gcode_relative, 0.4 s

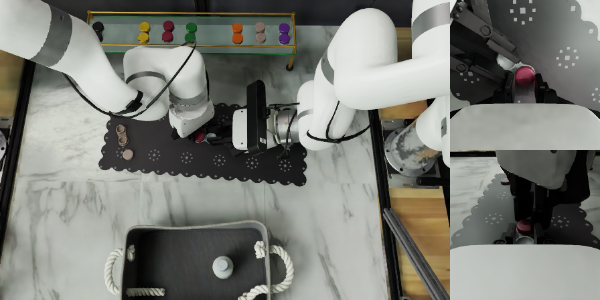R 40 -43 25, 1 94 -34, 100 -1 0, 22. L 50 1 22, 0 -1 -100, -63 78 0, 27. Camera -340 -81 978, 34 1 -94, 1 -100 -1

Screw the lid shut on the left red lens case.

T1 G91 G1 X0.9 Y-0.1 Z-0.1 A-0.1 B0.0 C-0.2 S15.7
T2 G91 G1 X-1.3 Y1.1 Z-0.3 A0.3 B0.0 C5.3 S42.5
